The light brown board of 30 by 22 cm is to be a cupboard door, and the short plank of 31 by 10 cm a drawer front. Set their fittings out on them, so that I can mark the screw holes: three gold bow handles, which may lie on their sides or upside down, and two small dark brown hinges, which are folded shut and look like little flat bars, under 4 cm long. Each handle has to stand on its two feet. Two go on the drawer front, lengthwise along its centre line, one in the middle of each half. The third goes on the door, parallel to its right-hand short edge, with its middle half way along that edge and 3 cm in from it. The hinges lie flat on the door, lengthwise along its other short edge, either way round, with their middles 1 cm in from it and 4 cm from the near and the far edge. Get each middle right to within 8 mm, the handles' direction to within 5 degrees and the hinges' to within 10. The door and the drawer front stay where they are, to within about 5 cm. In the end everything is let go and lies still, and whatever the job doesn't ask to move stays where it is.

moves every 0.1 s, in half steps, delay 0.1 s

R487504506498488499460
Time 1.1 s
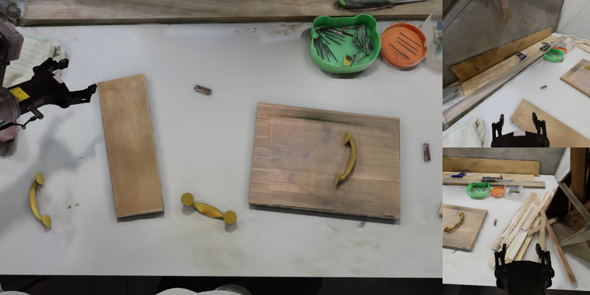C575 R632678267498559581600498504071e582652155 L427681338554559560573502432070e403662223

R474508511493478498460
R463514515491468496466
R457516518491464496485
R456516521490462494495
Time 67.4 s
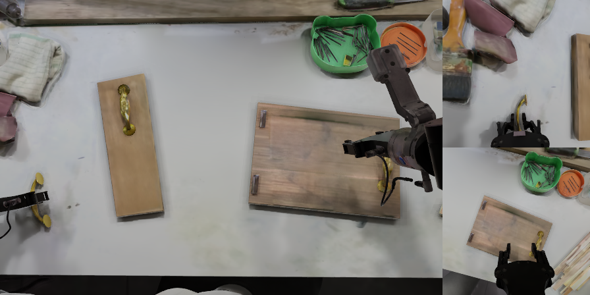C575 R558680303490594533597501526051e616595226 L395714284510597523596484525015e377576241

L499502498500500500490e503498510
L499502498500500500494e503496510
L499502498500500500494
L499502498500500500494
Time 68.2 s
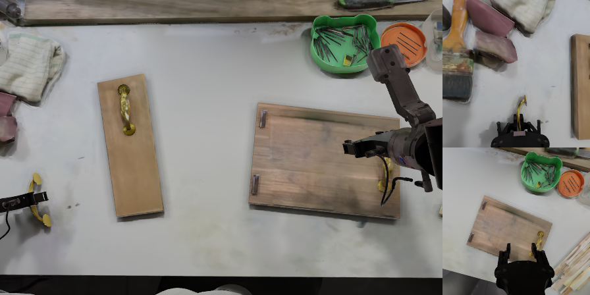C575 R558680303490594533597501526051e616595226 L395712283510597523596484525007e377574241

L499466502
L499488502
hold
hold
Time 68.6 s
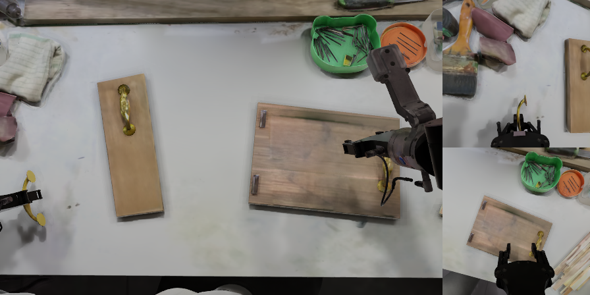C575 R558680303490594533597501526051e616595226 L395707283510597523596485525007e379569238

L499494517499510502494
L493490533498522507494
L489488549499532513494
L491488550499536513494
L498486551499538513494
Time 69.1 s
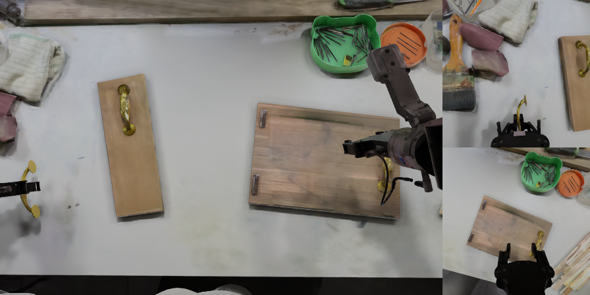C575 R558680303490594533597501526051e616595226 L393705290508598520599490508007e379570240

L499486548499538513494
L506488544501538512494
L509490539503536512494
L514490534503536512494
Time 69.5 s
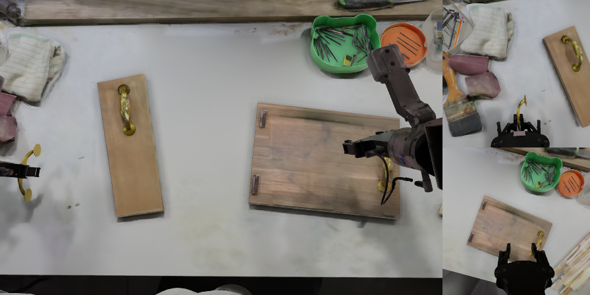C575 R558680303490594533597501526051e616595226 L394702299504598518598500480007e378572243

L515490531504538513494
L522492527503538512494
L527494523503538512494
L527494522505536511494
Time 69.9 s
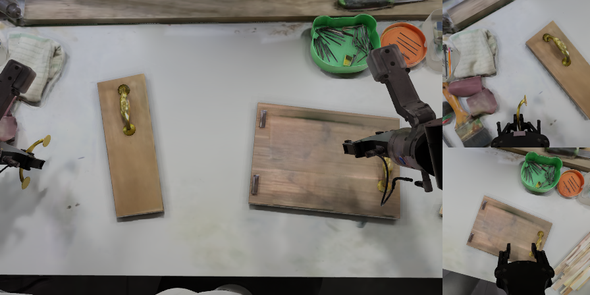C575 R558680303490594533597501526051e616595226 L396700305500598520589510455007e378574245

L530494519507538509494e494514502
L531496514507538509494e494512500
L535496513508536508494
L536496509508536508494
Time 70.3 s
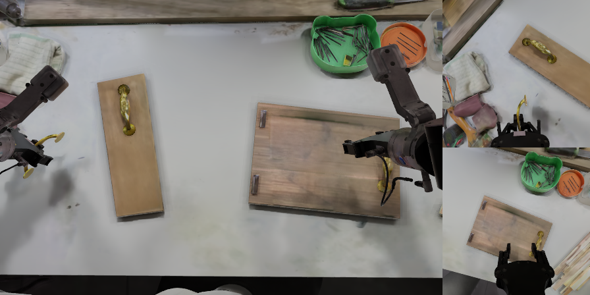C575 R558680303490594533597501526051e616595226 L402699309498597526572519433007e377575246

L537496506508538508494
L538498502508538508494
L539500499508538506494
L539500497510538506494
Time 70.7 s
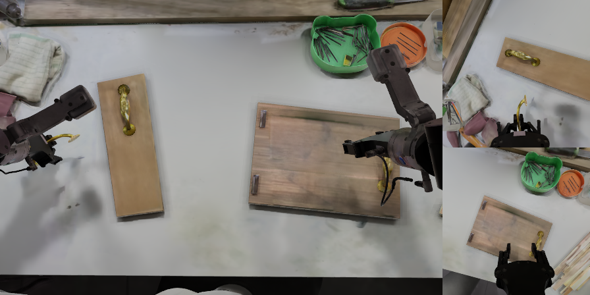C575 R558680303490594533597501526051e616595226 L409698311500595533549528418007e378575247

L539500497510536506494
L538500494510536506494e498504501
L538500494511538503494e498504499
L540502489511536501494
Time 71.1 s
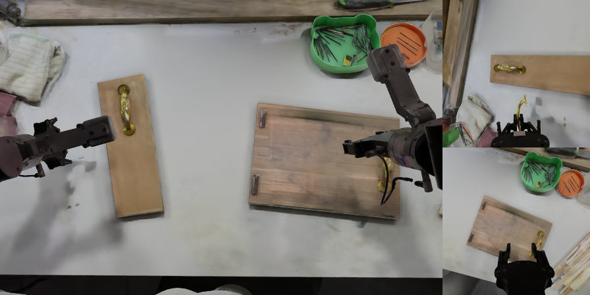C575 R558680303490594533597501526051e616595226 L416697311506592540524537410007e378575248

L538504487511536503494
L537504485511536501494
L537504483511536501494
L533506483511536501494
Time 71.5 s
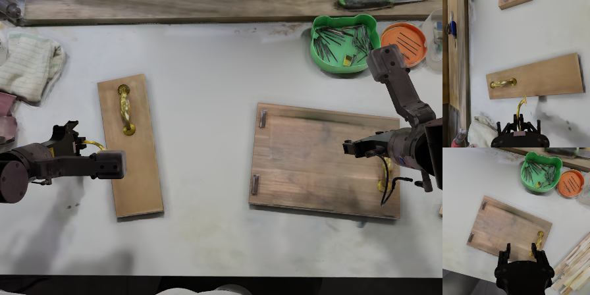C575 R558680303490594533597501526051e616595226 L425697310517588545499546411007e378575249

L534506480510536499494
L532506481510536497494
L532506481510536497494
L529508479512536497494
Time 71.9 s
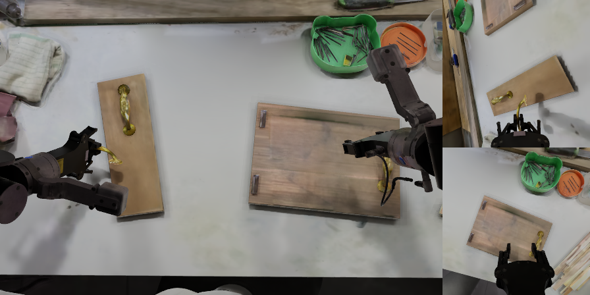C575 R558680303490594533597501526051e616595226 L432697307529584547478553418007e379574251

L529508479511536495494
L527508478509536495494
L526506480509536495494
L526508480509536493494e492518502
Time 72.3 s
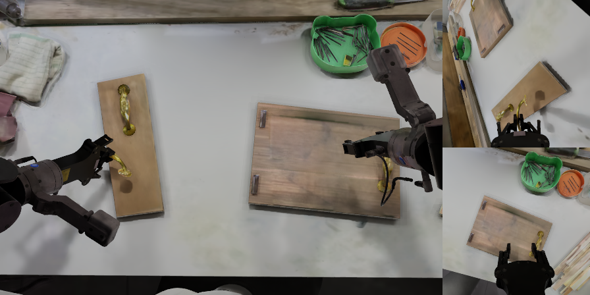C575 R558680303490594533597501526051e616595226 L439698303546578543457562434007e379576253

L524508483509536493494e492522500
L525504485510536491494
L523504485510536491494
L520506484507536490494
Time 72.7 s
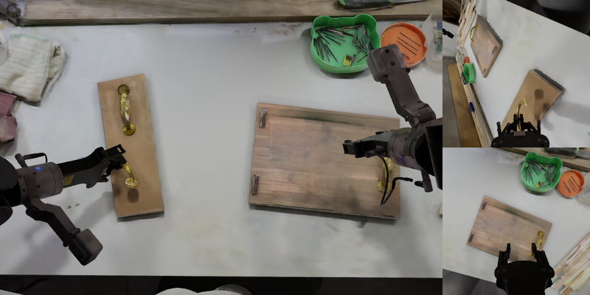C575 R558680303490594533597501526051e616595226 L445699300561572534445569453007e378580254

L519504486506534490494
L510504493503520495494
L509502495505520495494
L514502490504526493494
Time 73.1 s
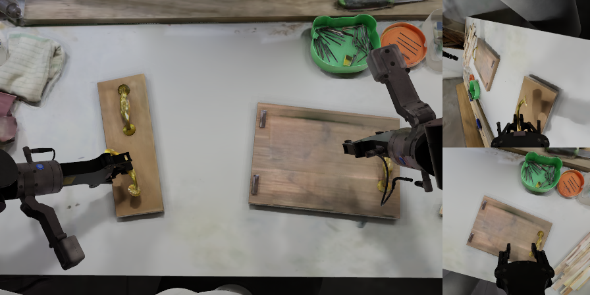C575 R558680303490594533597501526051e616595226 L448700297570567523440573468007e377584256

L510504493504522493494
L509502495504520493494
L509502493502524491494
L509502495502524491494
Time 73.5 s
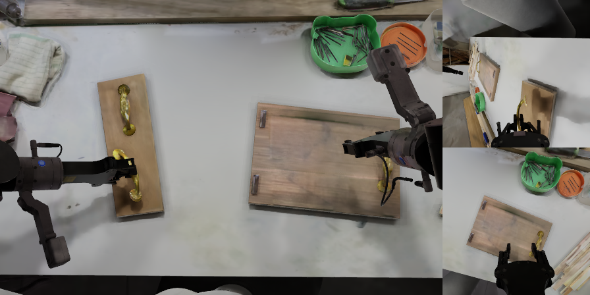C575 R558680303490594533597501526051e616595226 L450700295577563511440577480007e376589257

L508500500504528491494
L508500498505534488494
L503500503504520491494
L502500506
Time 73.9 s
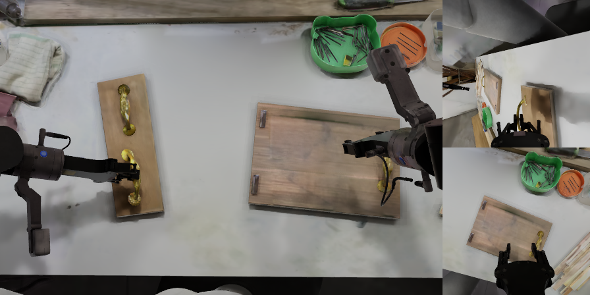C575 R558680303490594533597501526051e616595226 L452700293582557496443582494007e375596258

hold
hold
hold
L501508502502502501494
L499516502504504501494
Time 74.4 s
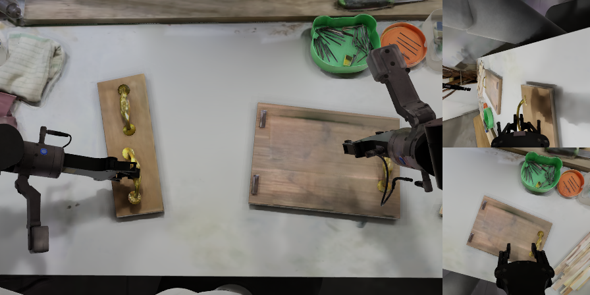C575 R558680303490594533597501526051e616595226 L452700294582556495443582495007e375597259

L499514502
L498510501
L500506500500500500540
L499504498500500500540
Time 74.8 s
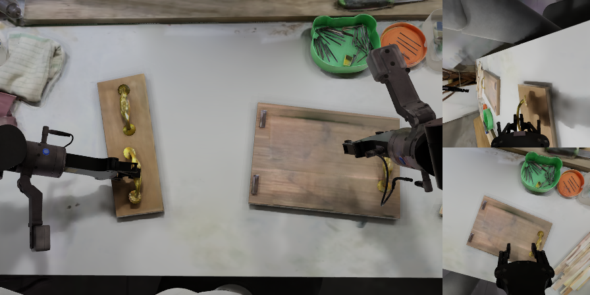C575 R558680303490594533597501526051e616595226 L452703294582557495443582497010e375599259

L499502498500500500536
L498502499498500501517
L498502499498500501505
hold
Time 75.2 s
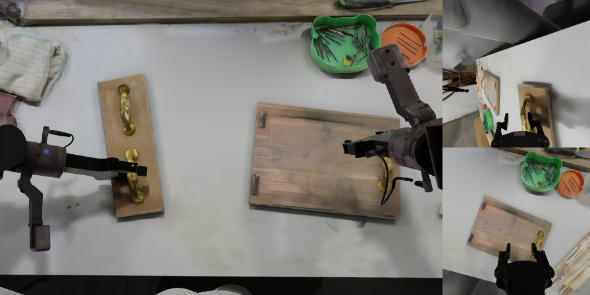C575 R558680303490594533597501526051e616595226 L452703294582557495443582497049e375600259

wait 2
L493500498
L487498497
L474494497
L464494498
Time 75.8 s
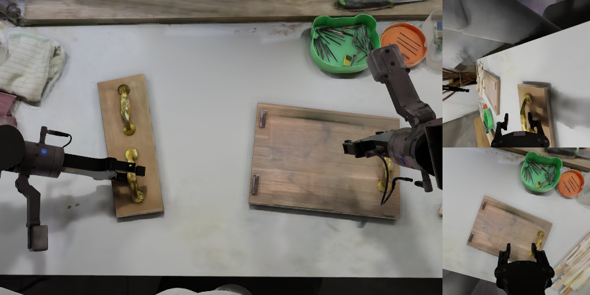C575 R558680303490594533597501526051e616595226 L450702294583556495444583497049e375598259

L472488497499500513500
L482480497498500523500
L496468499499500525500
L496468501501500525500
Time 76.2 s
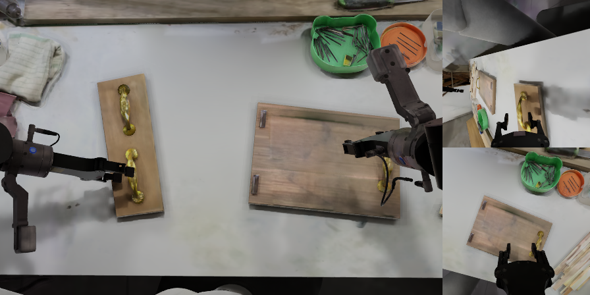C575 R558680303490594533597501526051e616595226 L445700293576565495435576496049e376591257

L498468499500502523500
L496468499498502523500
L482442503500500515500
L469416502
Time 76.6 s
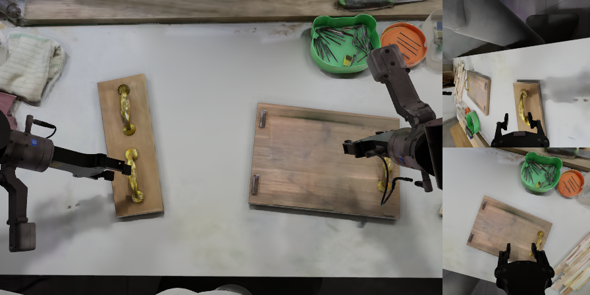C575 R558680303490594533597501526051e616595226 L444693293564576494423564495049e377582254

L474446505
L490484503
hold
hold
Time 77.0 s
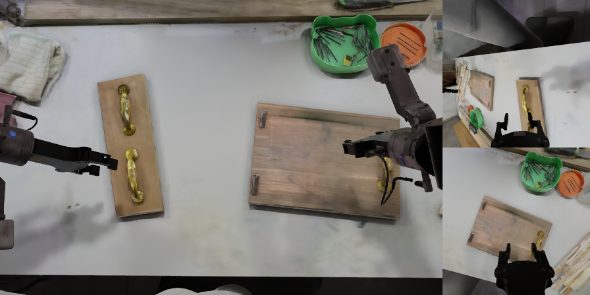C575 R558680303490594533597501526051e616595226 L440685294563577494422563495049e379573250

hold
hold
hold
hold
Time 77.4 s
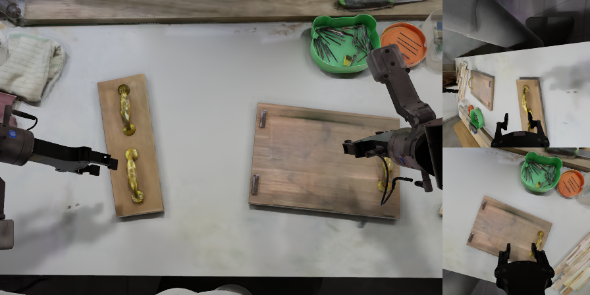C575 R558680303490594533597501526051e616595226 L440685294563577494422563495049e379573250

hold
hold
hold
hold
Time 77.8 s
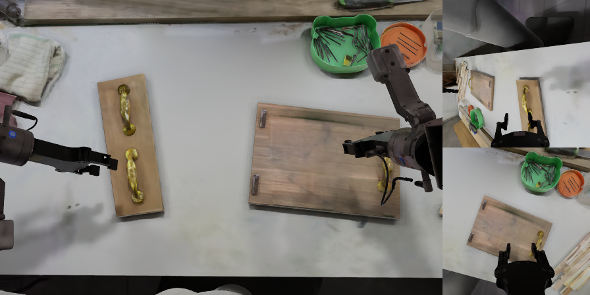C575 R558680303490594533597501526051e616595226 L440685294563577494422563495049e379573250

hold
hold
hold
hold
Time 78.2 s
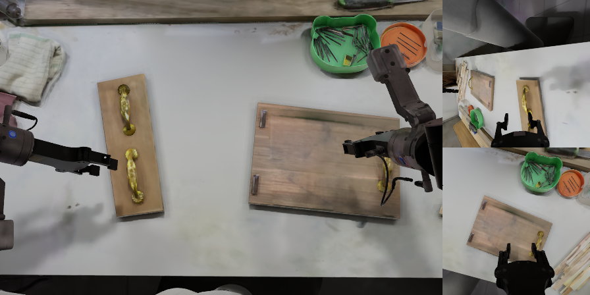C575 R558680303490594533597501526051e616595226 L440685294563577494422563495049e379573250

done
